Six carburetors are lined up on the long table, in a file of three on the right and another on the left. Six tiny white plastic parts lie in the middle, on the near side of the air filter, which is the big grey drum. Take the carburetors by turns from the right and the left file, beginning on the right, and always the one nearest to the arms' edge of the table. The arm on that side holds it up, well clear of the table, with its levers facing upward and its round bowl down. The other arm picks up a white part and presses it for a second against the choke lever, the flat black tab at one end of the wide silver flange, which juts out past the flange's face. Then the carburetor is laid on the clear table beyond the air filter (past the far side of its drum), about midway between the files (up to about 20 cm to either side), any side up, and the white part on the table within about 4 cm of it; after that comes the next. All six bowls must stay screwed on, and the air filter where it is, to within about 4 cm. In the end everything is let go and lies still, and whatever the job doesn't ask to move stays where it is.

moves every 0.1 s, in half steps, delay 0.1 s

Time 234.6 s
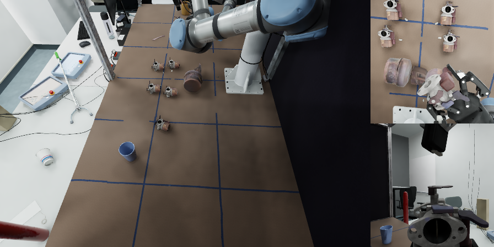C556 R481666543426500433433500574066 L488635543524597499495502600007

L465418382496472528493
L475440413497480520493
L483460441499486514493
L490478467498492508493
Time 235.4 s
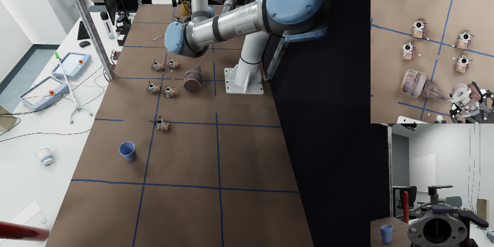C556 R481666543426501433433500574066 L484624527510599499481503598007

hold
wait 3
R496506496
R487524481506500496490
R474552459511498489490
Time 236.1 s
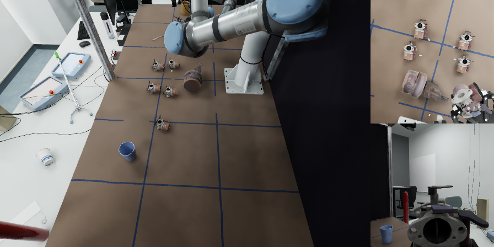C556 R481666543426501433433500574066 L483623526510599499481503598007

R454586434521496479490
R435622413528496470490
R416654399536496460490
R400684391541500450490
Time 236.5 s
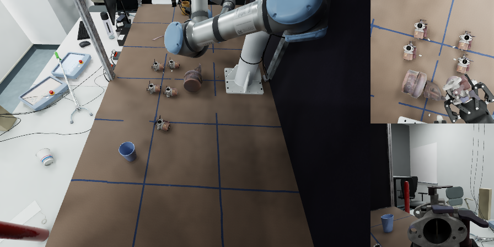C556 R477675536427511432432499573066 L483623526510599499481503598007

R388706394545504439490
R378720405548510429490
R406670433537510442490
R403670447538516436490
